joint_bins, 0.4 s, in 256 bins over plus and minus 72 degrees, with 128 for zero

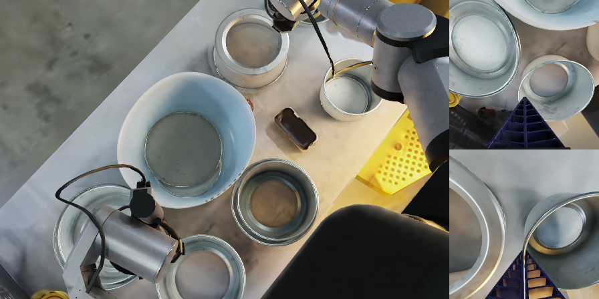R joints -51 -52 52 -34 -66 52 -95, 435 -542 78, 21 -26 -94, 2 -96 27, 4. L joints -58 37 -59 -107 59 96 58, 297 84 169, 0 0 -100, -70 -72 0, 0. Camera 190 3 1087, 15 -18 -97, -76 -65 0

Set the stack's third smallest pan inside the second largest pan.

128 128 128 128 128 128 128 55 127 119 122 126 120 121 115 37
